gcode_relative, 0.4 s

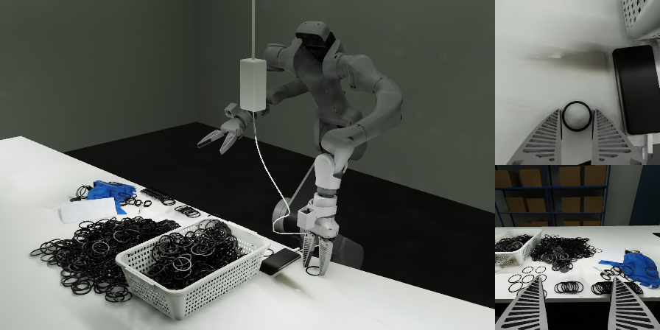R 335 -260 217, 92 0 -38, -1 -100 -2, 119. L 536 401 17, 15 -2 -99, -13 -99 0, 57. Camera 1743 1194 879, -70 -62 -34, -66 75 0

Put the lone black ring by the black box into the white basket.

T2 G91 G1 X-1.0 Y0.1 Z-0.4 A0.0 B0.0 C0.0 S57.4
